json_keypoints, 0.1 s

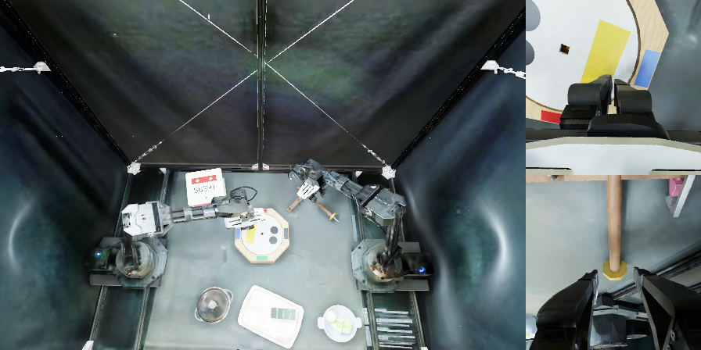R 258 -248 83, -21 -33 -92, 72 -69 9, 35. L 132 52 87, 0 -1 -100, -26 97 -1, 0. Camera -206 -10 1247, 44 0 -90, 2 -100 1
{"right": {"points": [283.9, -207.7, 193.0, 238.5, -228.7, 80.4, 278.3, -266.9, 85.2]}, "left": {"points": [132.2, 53.4, 206.8, 129.2, 61.5, 86.7, 134.5, 42.2, 87.0]}}

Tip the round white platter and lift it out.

{"right": {"points": [284.4, -208.8, 190.6, 238.5, -230.0, 78.1, 278.7, -269.2, 83.2]}, "left": {"points": [133.2, 56.1, 209.6, 130.9, 63.4, 89.4, 136.3, 44.1, 89.8]}}
